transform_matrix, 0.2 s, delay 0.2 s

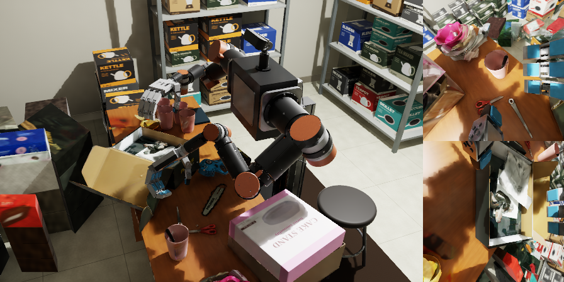R 393 -313 251, 5 15 -99, -98 -17 -7, 126, tips -101 -37 149, -153 -186 136, -124 -205 134, -97 -224 130. L 487 264 230, -22 64 -74, 97 6 -25, 61, tips -101 59 139, -111 135 142, -82 147 140, -54 161 135. Camera 786 1472 1305, -28 -78 -56, -94 34 0
right matrix: 0.175 -0.983 0.049 0.393 -0.975 -0.166 0.148 -0.313 -0.137 -0.073 -0.988 0.251; gripper: 0.126; thumb: -0.101 -0.037 0.149; index: -0.153 -0.186 0.136; middle: -0.124 -0.205 0.134; ring: -0.097 -0.224 0.130
left matrix: 0.117 0.968 -0.224 0.487 0.768 0.055 0.638 0.264 0.629 -0.247 -0.737 0.230; gripper: 0.061; thumb: -0.101 0.059 0.139; index: -0.111 0.135 0.142; middle: -0.082 0.147 0.140; ring: -0.054 0.161 0.135

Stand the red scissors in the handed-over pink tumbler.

right matrix: 0.175 -0.983 0.049 0.393 -0.975 -0.166 0.146 -0.313 -0.135 -0.074 -0.988 0.251; gripper: 0.128; thumb: -0.102 -0.037 0.149; index: -0.152 -0.186 0.136; middle: -0.124 -0.204 0.134
left matrix: -0.151 0.855 -0.496 0.445 0.795 0.404 0.453 0.284 0.588 -0.326 -0.741 0.204; gripper: 0.072; thumb: -0.101 0.057 0.140; index: -0.115 0.140 0.143; middle: -0.085 0.153 0.141; ring: -0.057 0.166 0.137
